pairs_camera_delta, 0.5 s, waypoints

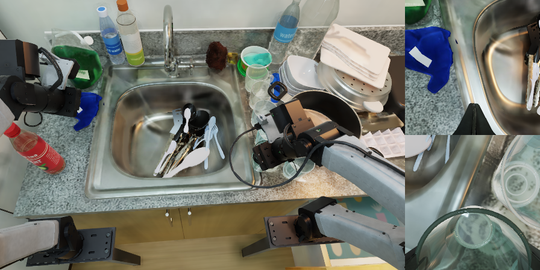R 184 53 724, -20 18 96, 89 -38 25, 70. L -329 -86 649, 8 -8 99, 98 17 -6, 0. Camera 733, 4 -49 -87

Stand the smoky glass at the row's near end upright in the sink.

R: position x=-16 y=-12 z=-41 rotation rx=+0.1 ry=+0.0 rz=-0.8 grip=-16 | L: position x=+0 y=+0 z=+0 rotation rx=+0.0 ry=-0.1 rz=+0.0
